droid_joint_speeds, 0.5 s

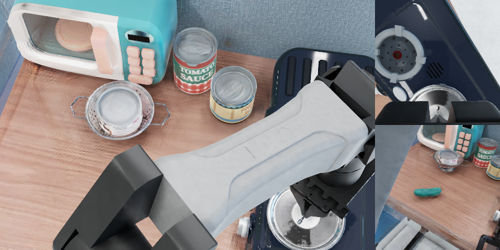R joints -41 114 97 -63 -1 -9, 283 -251 78, 14 -9 -99, -52 -85 1, 1. Camera -11 -161 793, 47 10 -88, 21 -98 0

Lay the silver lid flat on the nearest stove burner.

[0.00, 0.00, 0.00, -0.01, 0.00, 0.00, 1.00]
